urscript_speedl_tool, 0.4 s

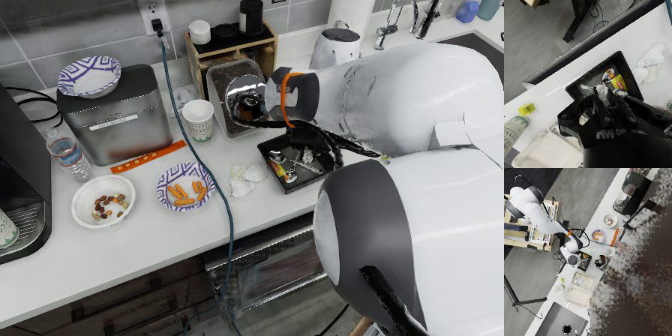R 150 671 527, -3 100 -3, -99 -2 16, 26. Camera 758, 0 81 59, 100 0 0

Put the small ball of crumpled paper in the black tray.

speedl(in_tool([0.004, 0.012, 0.057, 0.00, 0.00, -0.03]), a=5)
rq_move(255)
